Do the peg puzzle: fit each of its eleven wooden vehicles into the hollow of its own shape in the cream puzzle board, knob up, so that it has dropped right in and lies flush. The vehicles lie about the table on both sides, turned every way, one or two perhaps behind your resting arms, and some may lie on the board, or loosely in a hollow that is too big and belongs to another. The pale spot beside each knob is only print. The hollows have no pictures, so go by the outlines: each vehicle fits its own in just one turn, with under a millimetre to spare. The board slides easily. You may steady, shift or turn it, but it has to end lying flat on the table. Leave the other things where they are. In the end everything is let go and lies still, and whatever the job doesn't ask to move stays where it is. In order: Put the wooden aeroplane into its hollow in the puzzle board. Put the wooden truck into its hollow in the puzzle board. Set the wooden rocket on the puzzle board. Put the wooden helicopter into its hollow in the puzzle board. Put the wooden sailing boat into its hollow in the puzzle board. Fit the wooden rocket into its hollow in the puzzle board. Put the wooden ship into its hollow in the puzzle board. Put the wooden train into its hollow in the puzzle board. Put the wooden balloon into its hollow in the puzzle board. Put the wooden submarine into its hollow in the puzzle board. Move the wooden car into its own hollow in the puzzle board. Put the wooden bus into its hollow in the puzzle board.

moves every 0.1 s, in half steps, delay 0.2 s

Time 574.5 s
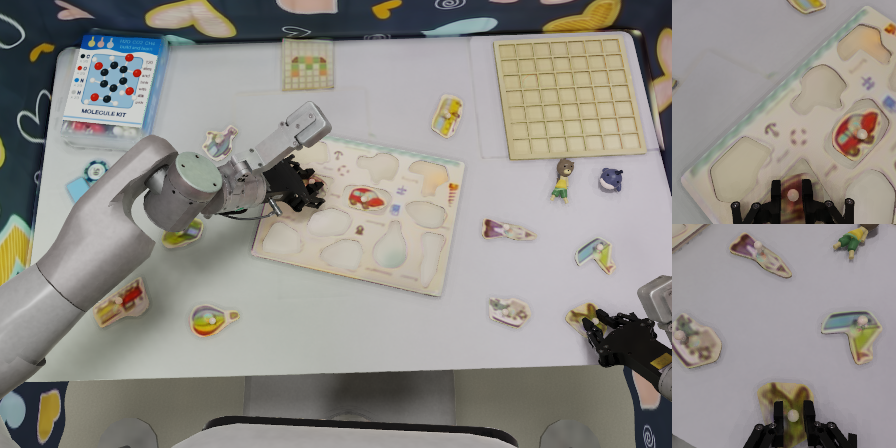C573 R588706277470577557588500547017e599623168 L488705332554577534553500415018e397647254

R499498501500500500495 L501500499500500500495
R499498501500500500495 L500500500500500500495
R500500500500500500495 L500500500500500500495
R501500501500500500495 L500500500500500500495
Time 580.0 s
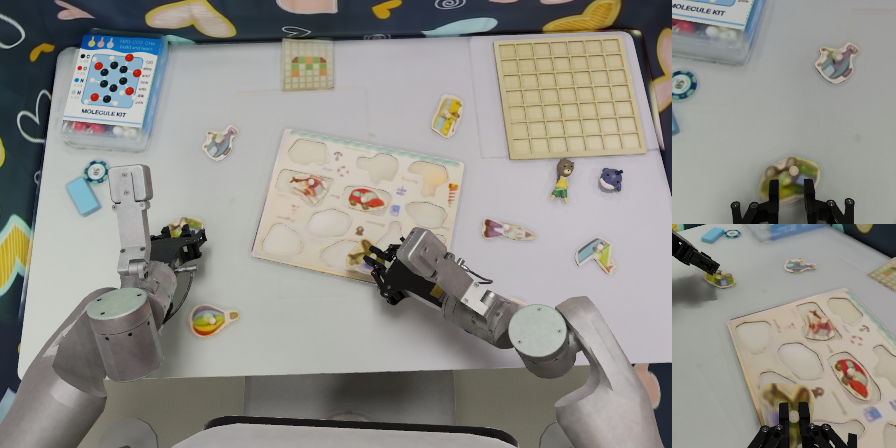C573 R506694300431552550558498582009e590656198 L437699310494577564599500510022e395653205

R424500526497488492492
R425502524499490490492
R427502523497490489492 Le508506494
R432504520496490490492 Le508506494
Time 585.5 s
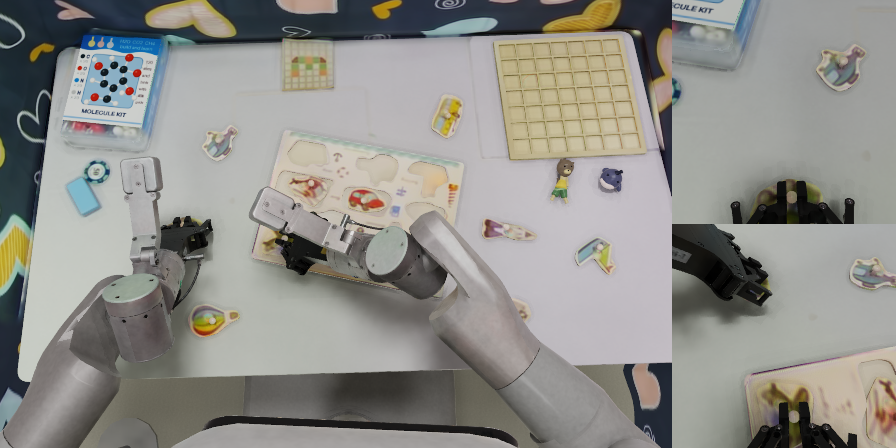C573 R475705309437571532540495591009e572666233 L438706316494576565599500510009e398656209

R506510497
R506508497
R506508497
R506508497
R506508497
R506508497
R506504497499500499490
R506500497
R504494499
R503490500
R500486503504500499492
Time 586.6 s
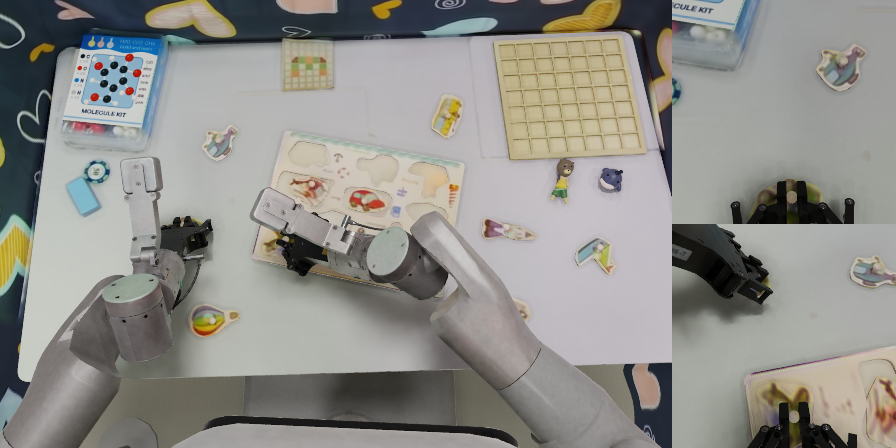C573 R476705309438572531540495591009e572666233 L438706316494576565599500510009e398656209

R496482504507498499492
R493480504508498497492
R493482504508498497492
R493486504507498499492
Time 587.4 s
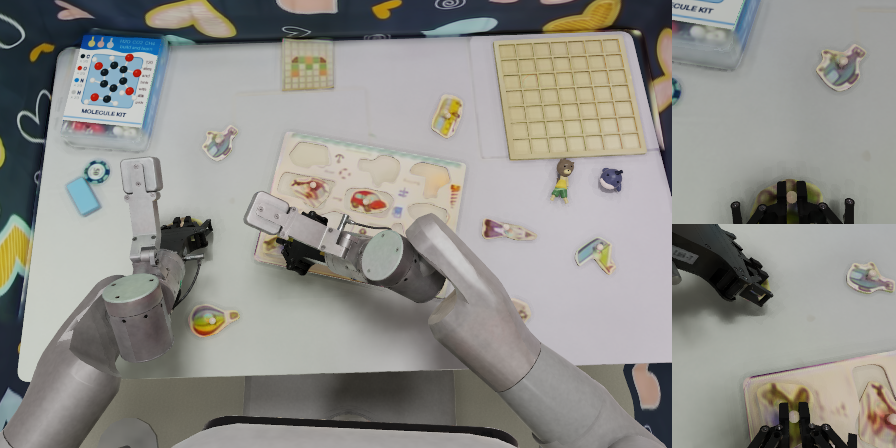C573 R476703309440572534539490591009e573665234 L438706316494576565599500510009e398656209

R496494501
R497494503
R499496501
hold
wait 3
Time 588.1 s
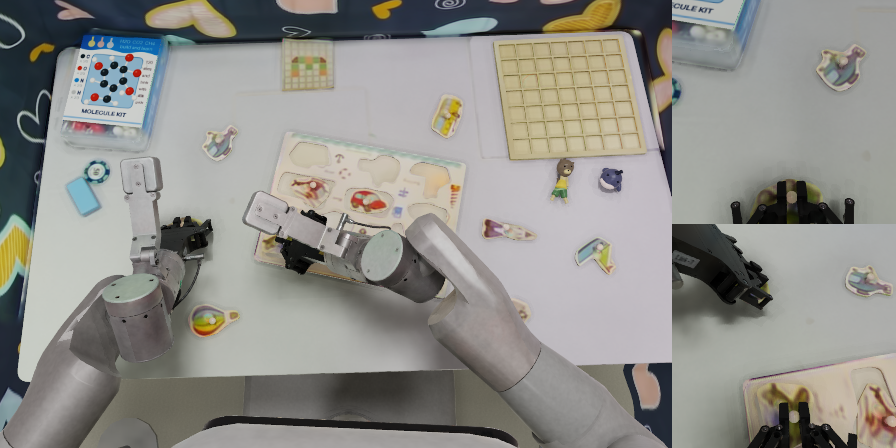C573 R475702310440572534539489591009e573665235 L438706316494576565599500510009e398656209

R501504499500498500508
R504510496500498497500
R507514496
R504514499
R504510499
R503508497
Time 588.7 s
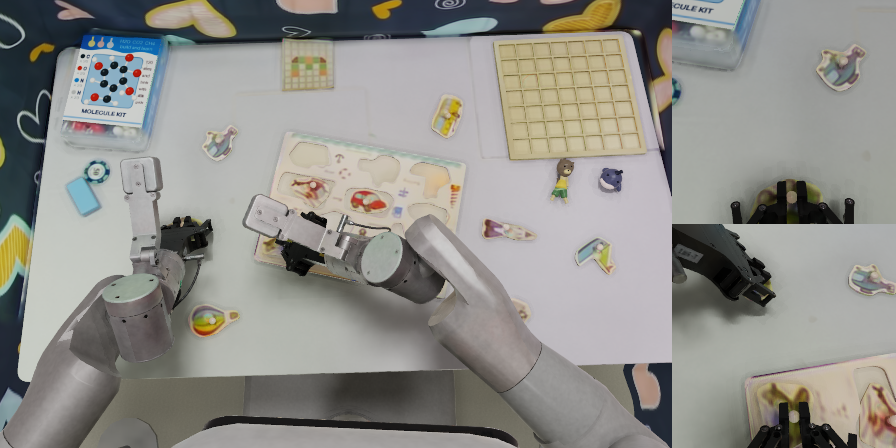C573 R475703309440572534538489592009e573665234 L438706316494576565599500510009e398656209

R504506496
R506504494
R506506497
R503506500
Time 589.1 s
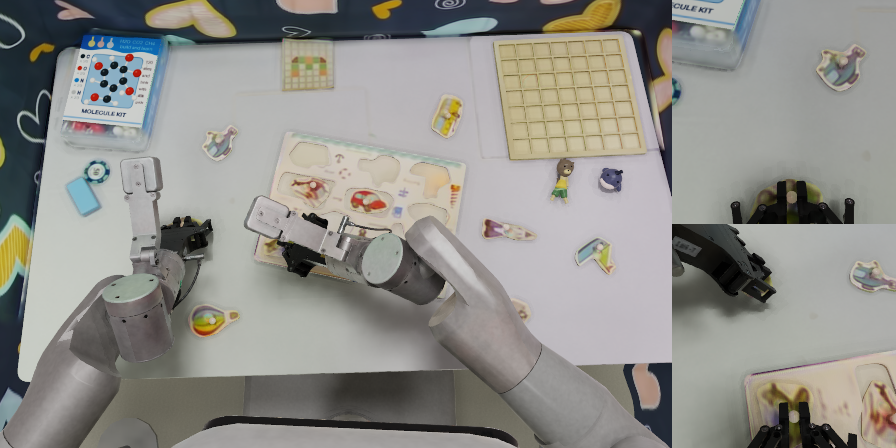C573 R476704309440573534538489592009e573665234 L438706316494576565599500510009e398656209

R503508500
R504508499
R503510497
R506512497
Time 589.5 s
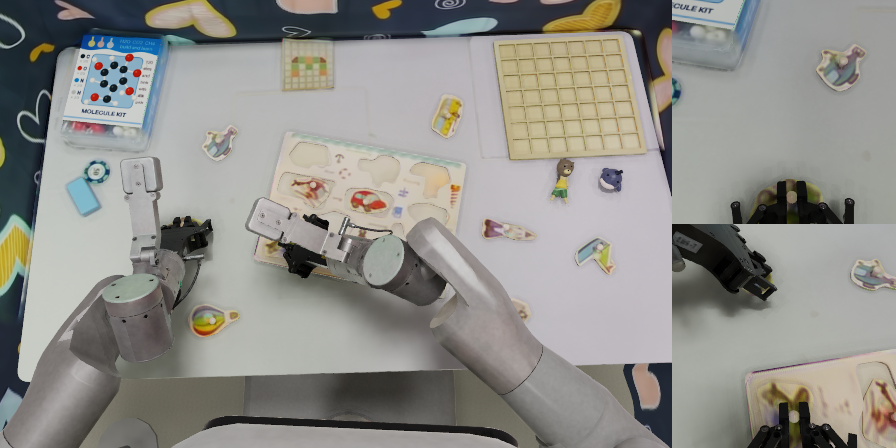C573 R476704309440572534538489592009e574665234 L438706316494576565599500510009e398656209

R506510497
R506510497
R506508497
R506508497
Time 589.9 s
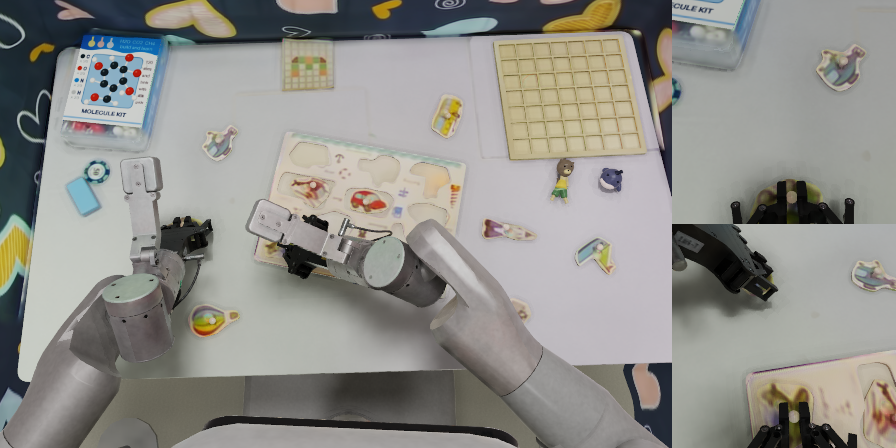C573 R476705308440572534538488592009e574665233 L438706316494576565599500510009e398656209

R506508497
R506508497
R506508497
R506508497
R504506499
R503504500
R504504501
R504504501
R504504501
R506506503
R506506503
R507508501
R507508501
R507508501
R507508501
R507508501
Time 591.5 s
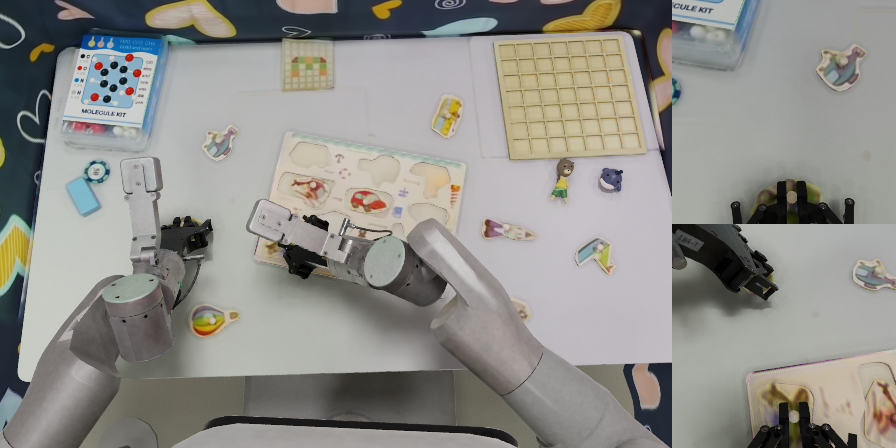C573 R476705308440572534538488592009e574665233 L438706316494576565599500510009e398656209

R507508501
R507508501
R507508501
R507508501
R507508501
R507508501
R503504500
R500498500
R501500501
hold
R501500504
R501500504
R501502504
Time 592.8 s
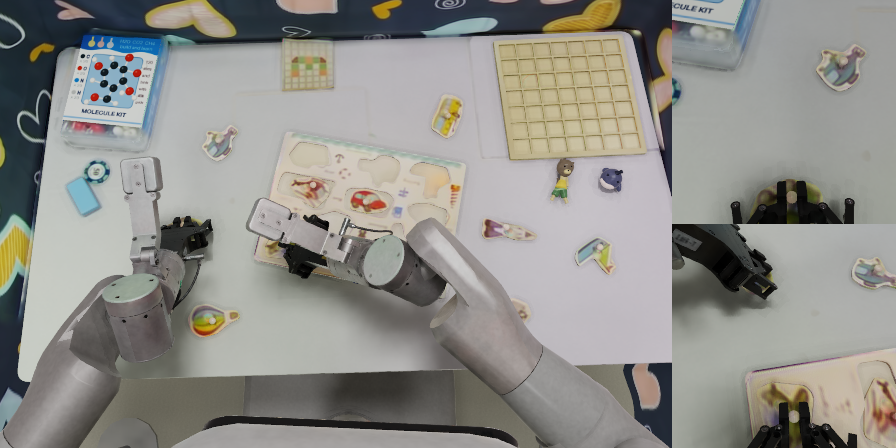C573 R476705309440573534538489592009e574665234 L438706316494576565599500510009e398656209

R503504503
R503506503
R504508501
R504508501
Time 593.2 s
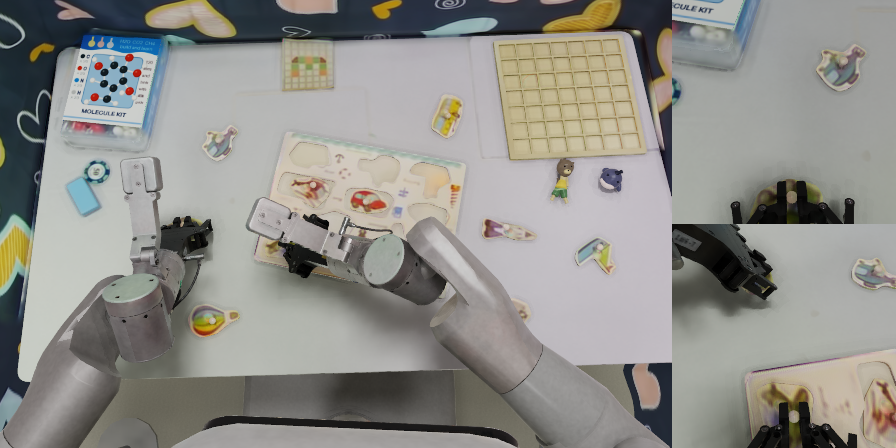C573 R476705309440572534538489592009e574665234 L438706316494576565599500510009e398656209

R506508500
R506508500
R504508499
R503506500
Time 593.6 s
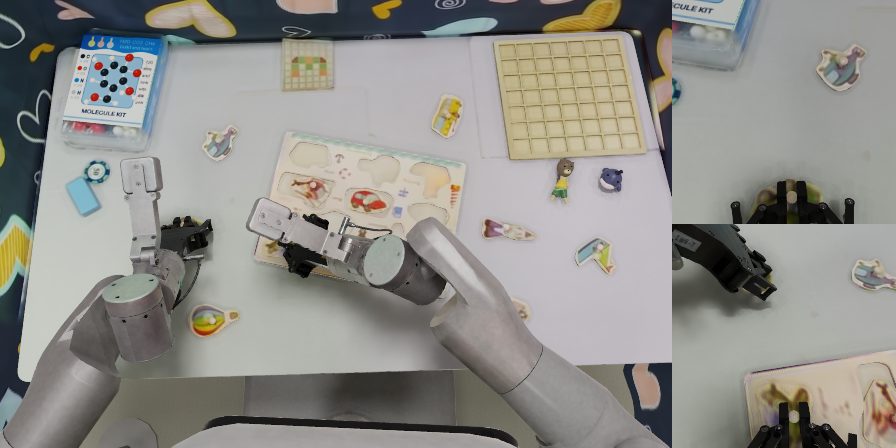C573 R476705309440572534538489592009e574665234 L438706316494576565599500510009e398656209

R503506500
R503504500
R503504500
R503504500
R503504500500500500514 L500500500500500500490
R503504500500500500513
R503504500499500499510
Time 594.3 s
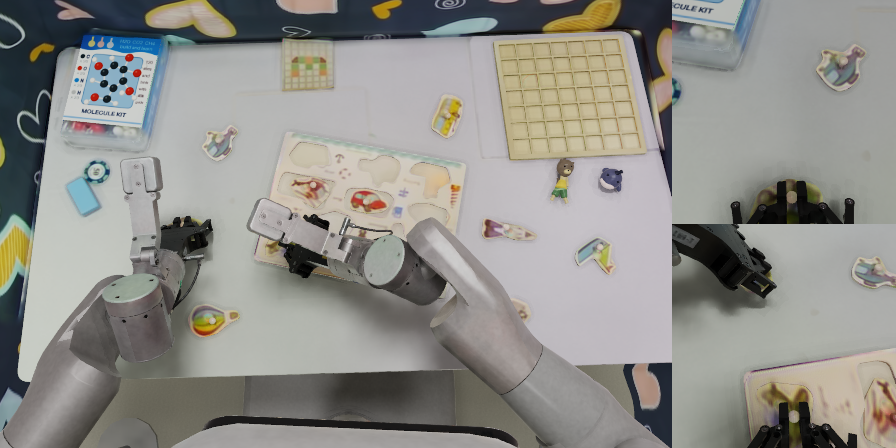C573 R476706309440572534538489592010e574665234 L438706316494576565599500510009e398656209

R501506496
R501506496
R500506494
R500506494
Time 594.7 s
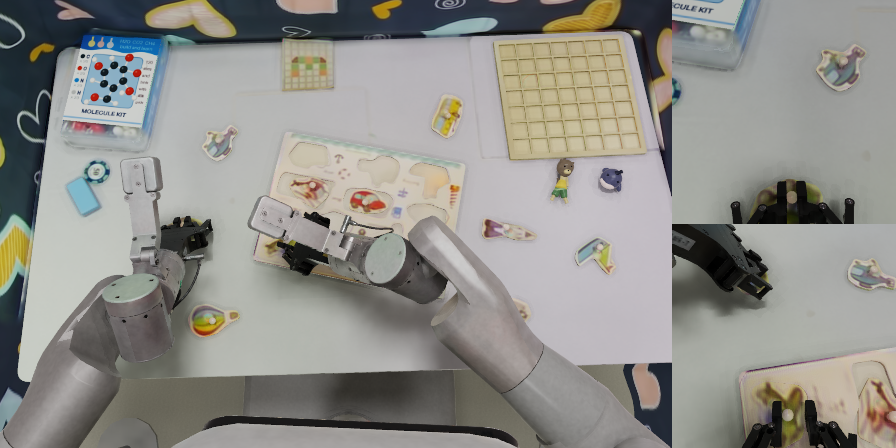C573 R477705310440572534538488592021e574665234 L438706316494576565599500510009e398656209

R500490494
R500474494
R501476496499486496500
R499478501499470493500
R509484508499464490500
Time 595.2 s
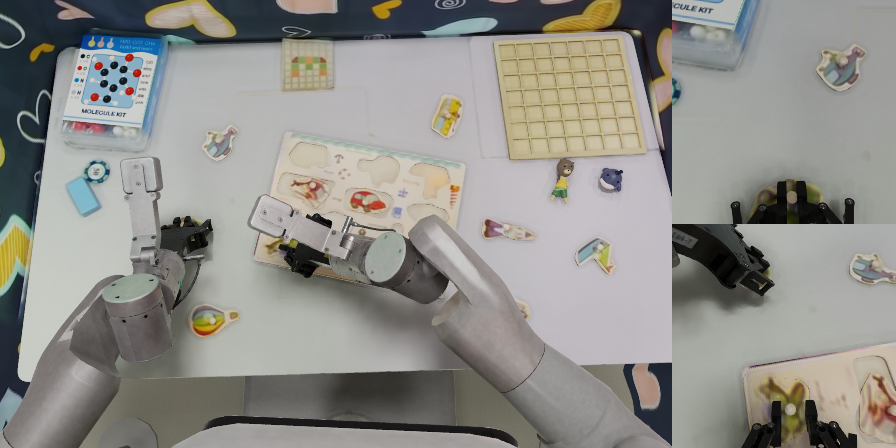C573 R477704308441574532537490592021e575664236 L438706316494576565599500510009e398656209

R513480513500464489500
R516480513501464487500
R514478511501464487500
R517480511501464487500
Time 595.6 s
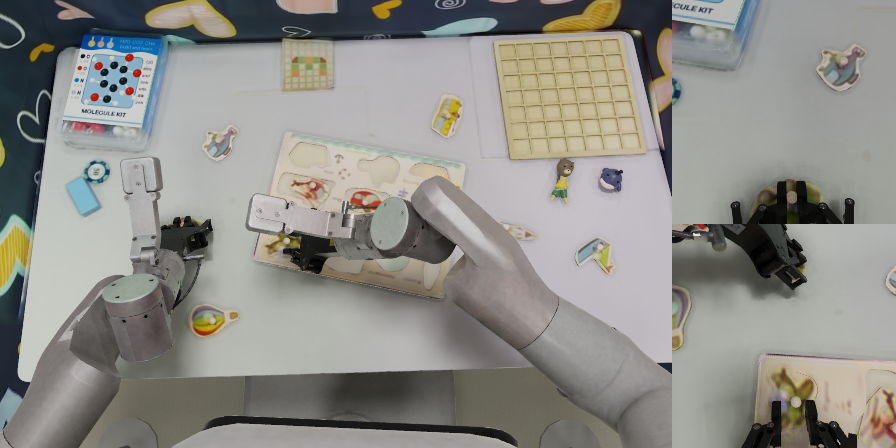C573 R479702307440579514513492599021e580658249 L438706316494576565599500510009e398656209

R520480511503464486500
R525480511504464487500 L500482500
R527480510504464487500 L500464500
R533482510504464487500e514436557 L516454504501504499493
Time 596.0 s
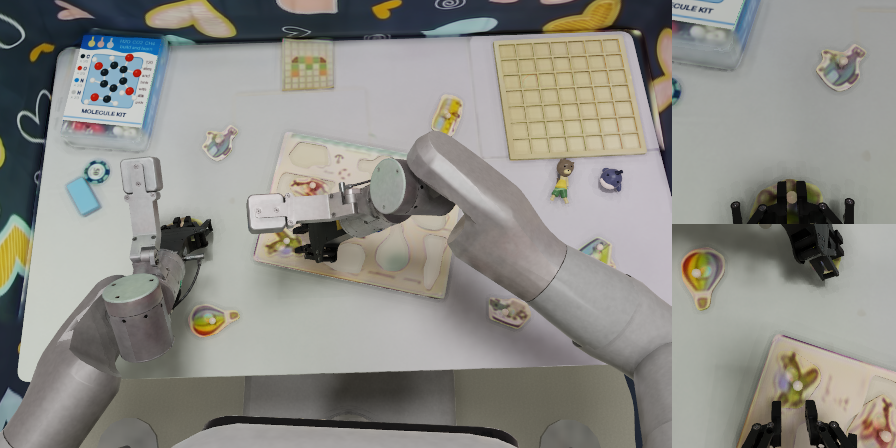C573 R483700307446584498486493599021e582649262 L438705316494576564599500510009e398656209

R533480510507464487500e514430557 L531456506503506497493
R538482515507468487500 L552460504504508496493
R533484510507472490500 L566466504504508496493
R528488506506476491500 L571470503503508497493
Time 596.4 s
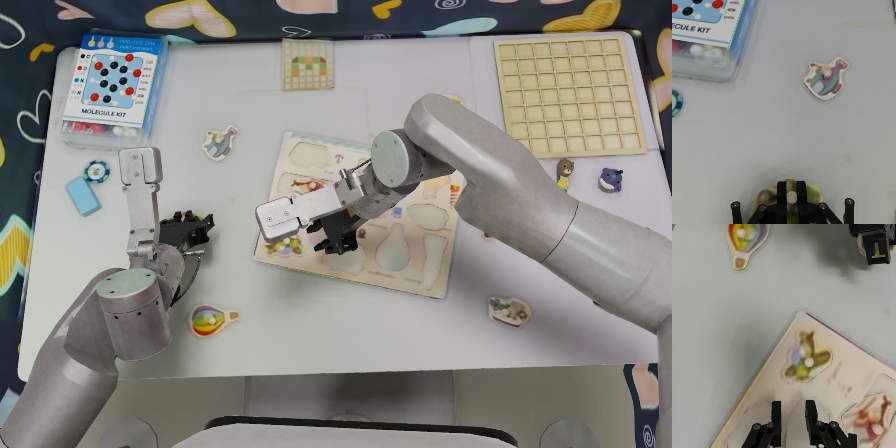C573 R489697307456589487461494592021e584639272 L441698316496576565600499508009e399657210

R531488503504476493500e513442530 L575478504501506496493
R534488506504474493500e516434532 L581484504503506494493e561538518
R542486514508476489500 L579488503503508494493e561534515
R540486508508476491500 L578494501501506496493
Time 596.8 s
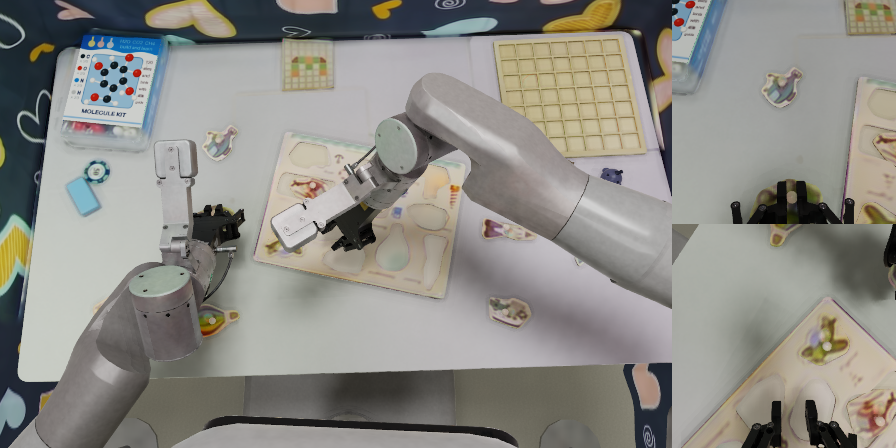C573 R495696307463591482446495584021e586631276 L454693317500575566600498503009e406663215

R538490504507474493500 L576496503503506497493
R540492503504476493500e513446516 L579498503501508496493
R542490503507476493500e516438516 L576502503501508496493
R552488513510474490500 L576506503503506497493e561520507
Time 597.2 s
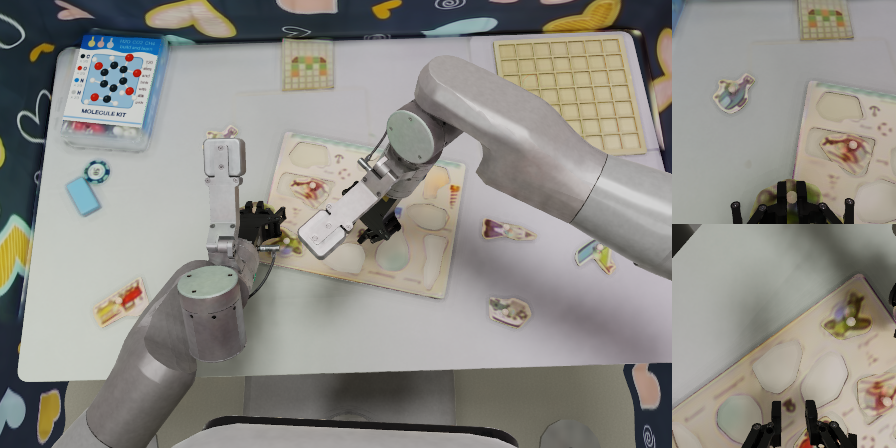C573 R504694308472594480432495573021e589623279 L469692317504574567600496499008e417668218

R547488507507474493500 L575508501501506499493e564518501
R552492504507474493500 L579516497499508496493
R562494503508470494500e525446500 L575518501501508496493
R550494501507476496500e520440503 L558514501501506496493
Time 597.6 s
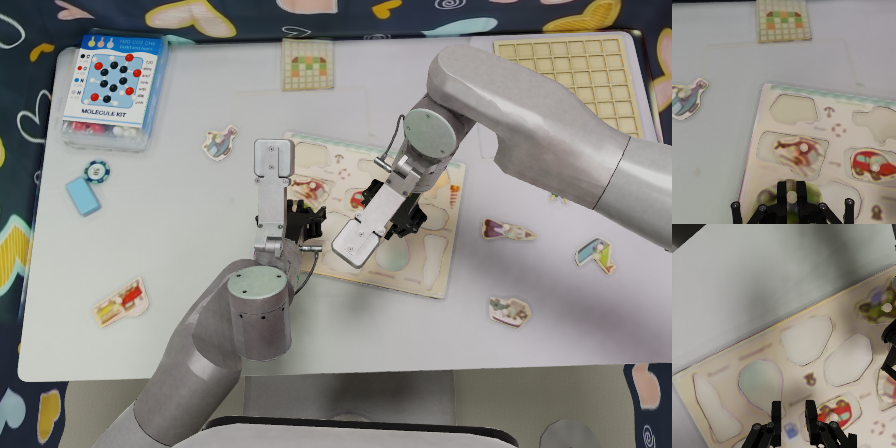C573 R513693309481596480420496560021e592614280 L484693318508573568600494494008e427671220

R558492507510476493500 L542516500500506497493e523504497
R565492505510470493500 L534518503503508497493e514502494
R552496501507478496500 L525518497500506497493
R552498501507480496500e521454490 L510522496
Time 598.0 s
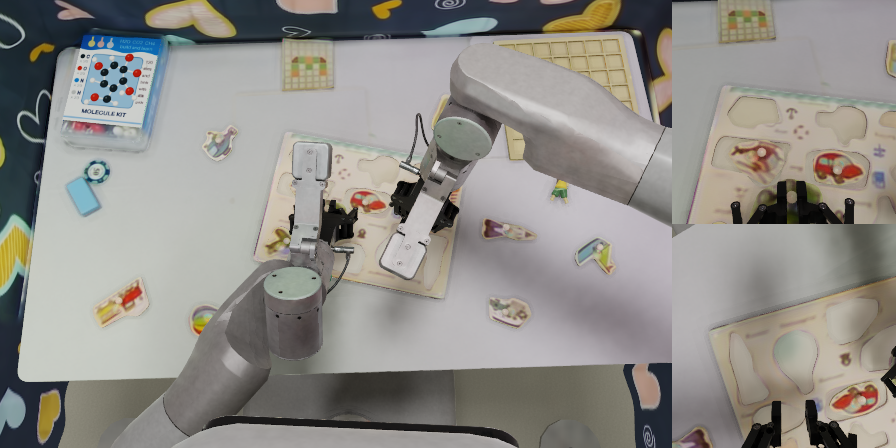C573 R525693310488598483410497544021e596606280 L494696318513571569599492489008e431672222

R562500500507472496500e524448487 L501524499
R562496505508476494500 L499524499
R559498505508478497500 L499512499
R565504500508474497500 L501504499
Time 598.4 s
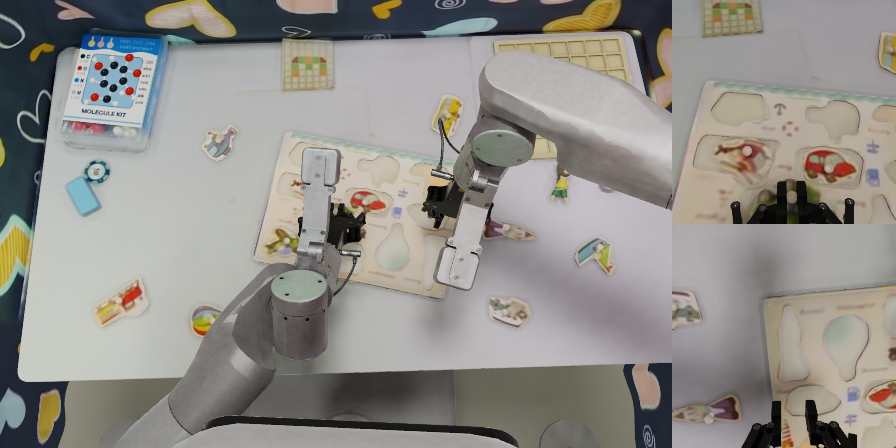C573 R537693310494599486404498528021e601600277 L496700318515571569599491488008e431672221

R561506498507478499500e525472477
R549508498506480500500e518472482
R545506503508480497500 Le510502490
R535506498506482497500 Le510502490
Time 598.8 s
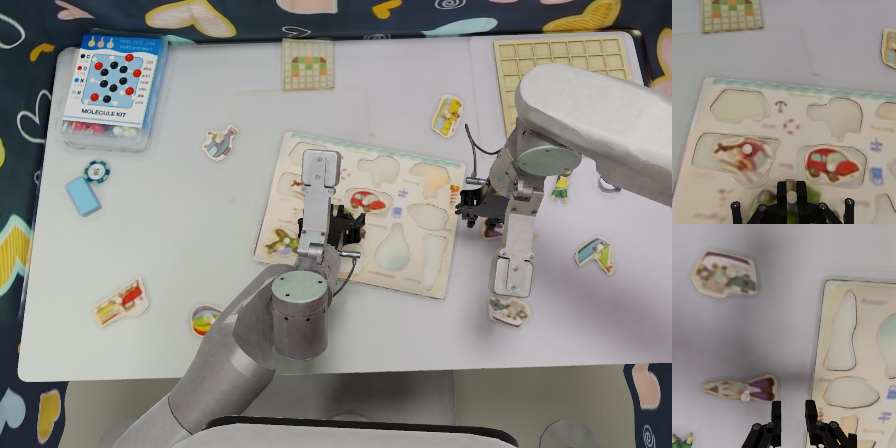C573 R549695311497600491401498513021e607597272 L496701318515571568599491488008e431672221

R525506494503486500500
R520504497503490500500
R516506496503488500500
R511508494503486500500
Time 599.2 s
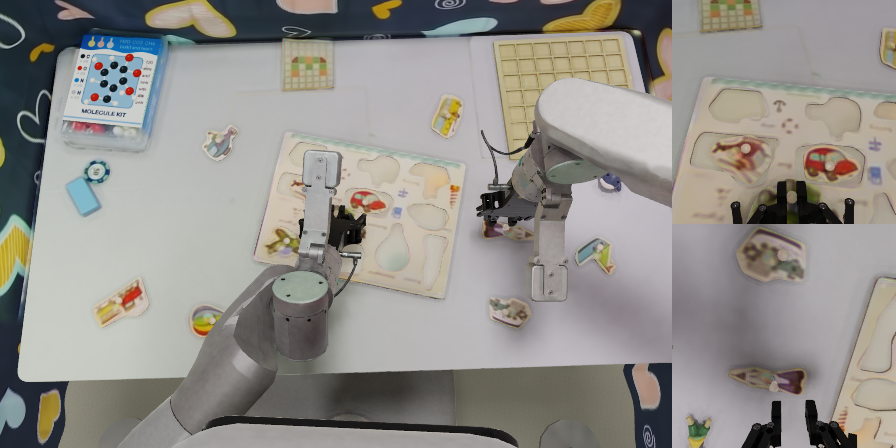C573 R556696312499600496400499502021e610595269 L497701318515571568599491487008e432672220

R510510493503486500500
R508510494503486500500
R507510493503486500500
R506508491501488501500
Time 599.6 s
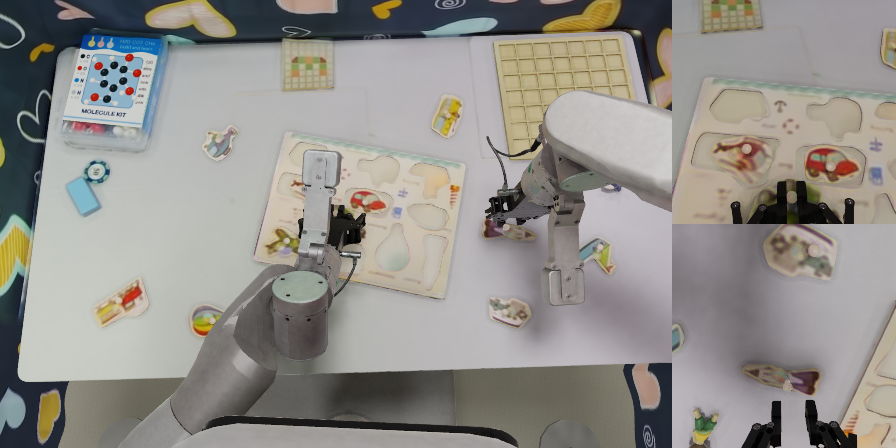C573 R559698313500600499400500494021e612596267 L496701318515571568599491488008e432672220

R501504493500492500500
R499500493
R497500494
R496500496
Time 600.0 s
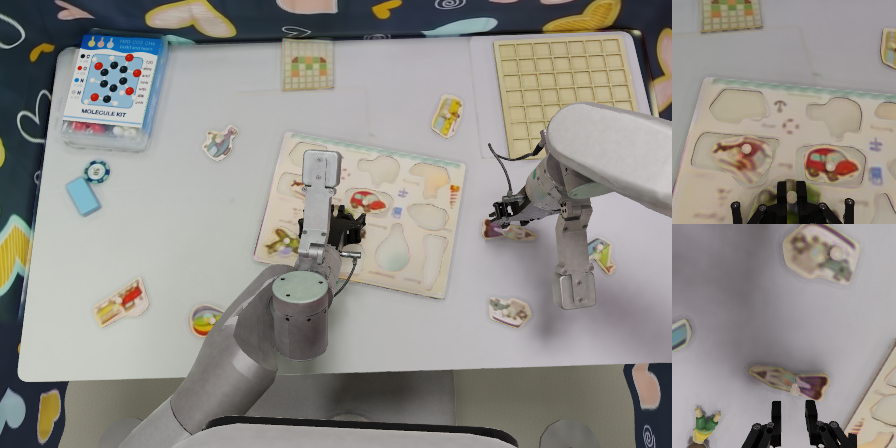C573 R561699312500600501401500488021e613596266 L496701318515571568599491488008e432672220

R496500496
R497500497
hold
hold
hold
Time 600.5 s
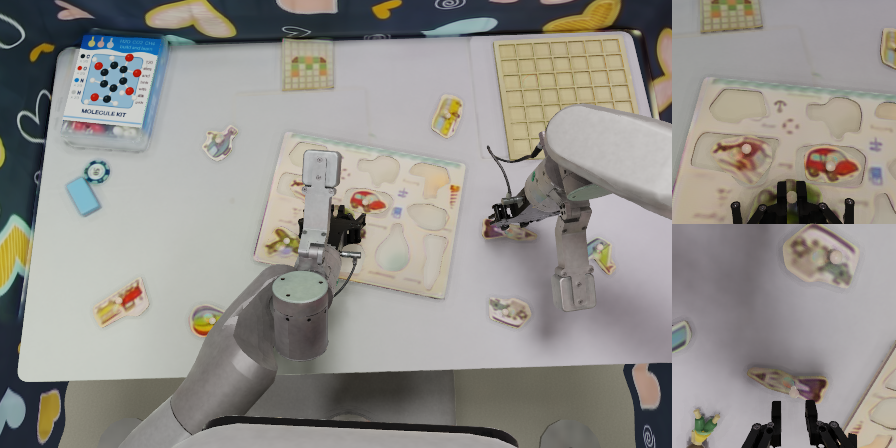C573 R561699312500600500401500487021e612596266 L496701318515571568599491488008e432672220

hold
R497514503 L497506494499498499508
R496528507 L496514490
R499524504 L496510493
R500522500 L497508497
R500522500 L500506500
R501520499 L499508499
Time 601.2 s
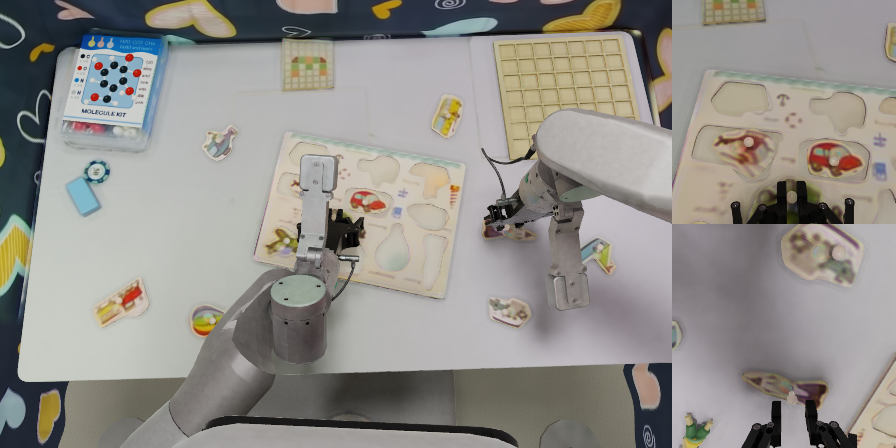C573 R560703313500600501401500486021e611598267 L496702317515572568599490489009e431672219

R501516499 L499504499
R501516501 L497504497
R500512500499502501495 L497502497
R501508499499502501495 L496502496
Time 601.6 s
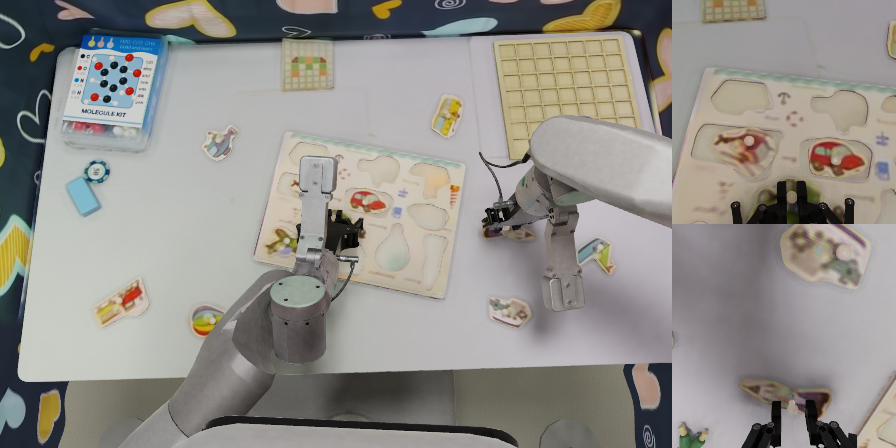C573 R560706313500600501401500486021e611599268 L496703317515572568599490489009e431672219

R503504500500502500495 L497504497
R503502500500500500495 L499506499
R503502500500500500495 L499506499
R503502500500500500495 L497508497
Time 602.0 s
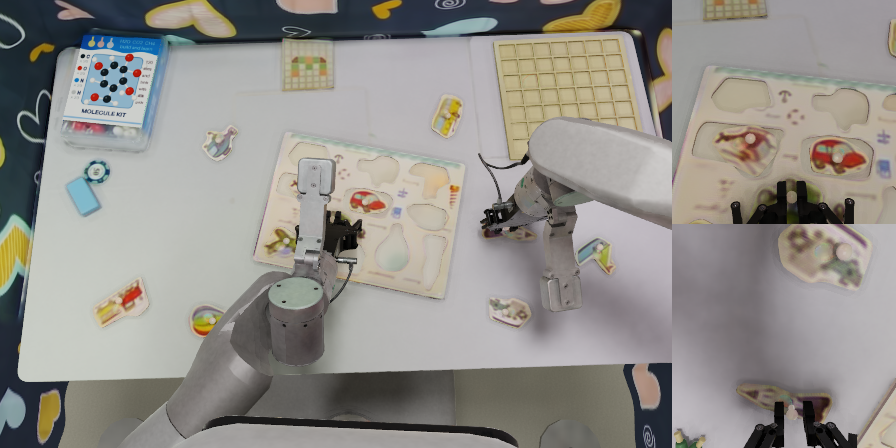C573 R560707313500600500401500487016e610600268 L495704317515572568599490489009e430672218

R503500500500502500495 L497510497
R501500501500502500495 L497512494e501500493
R501500501500500500495 L497510494
R500500500500500500495 L499506496
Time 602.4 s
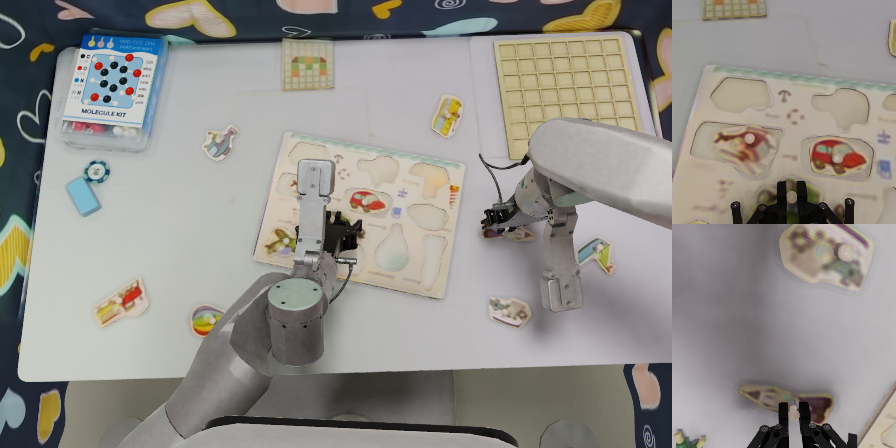C573 R560707312500600500401500487009e610600268 L495704317515571568599490488009e430672218

R499500499500500500495 L499504499
R499500499500500500508 L499504499
L499504499
L499504499
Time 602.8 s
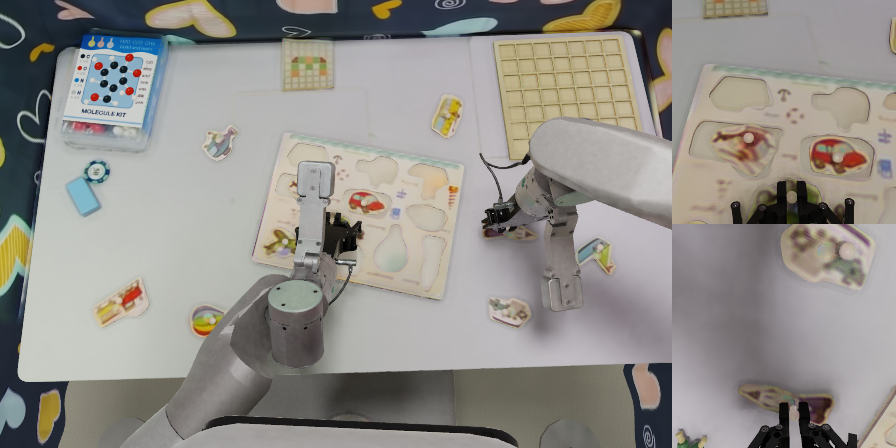C573 R560707313500600500401500487009e610600268 L495705316515571568599490488009e430672217

L499504499
L499504499
R500482500500500500490 L499504499499498501514
R500464500 L499504499499498501514
R499458504500516500492 L499486499500500500511
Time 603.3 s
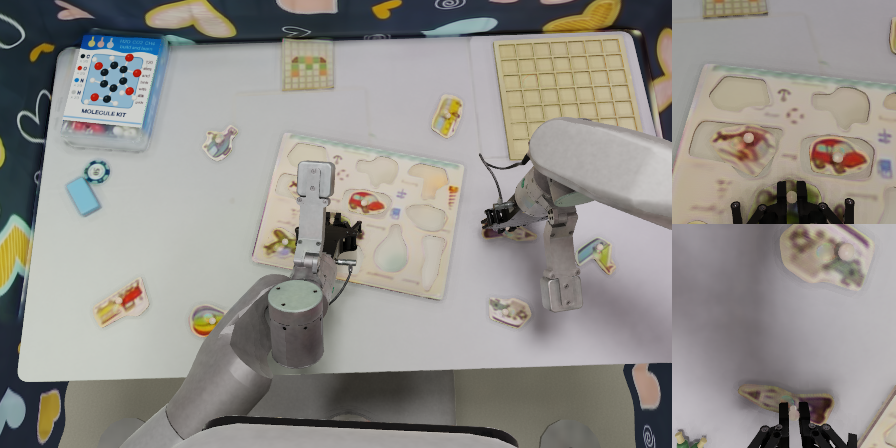C573 R560707312500600500401500487009e611600268 L495705316515571568599490489010e430672217

R494462506500532500492 L496472499
R487470504501538499492 L496468504499516501500
R482476499499538499492 L497468508499532501500
R475476494497538500492 L476468524503536506500
